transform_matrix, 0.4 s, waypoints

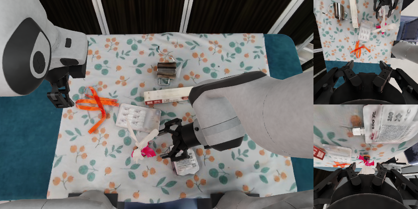R 221 11 73, -13 75 -64, -99 -16 2, 70. L 325 260 304, -2 0 -100, -100 -4 2, 85. Camera 73 40 827, 37 -1 -93, 0 -100 2
right matrix: 0.088 -0.987 -0.133 0.221 -0.637 -0.158 0.755 0.011 -0.766 0.018 -0.643 0.073; gripper: 0.070
left matrix: 0.045 -0.999 -0.017 0.325 -0.999 -0.045 -0.003 0.260 0.002 0.018 -1.000 0.304; gripper: 0.085

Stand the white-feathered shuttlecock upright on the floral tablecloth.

right matrix: 0.089 -0.987 -0.131 0.220 -0.636 -0.158 0.755 0.010 -0.766 0.016 -0.642 0.075
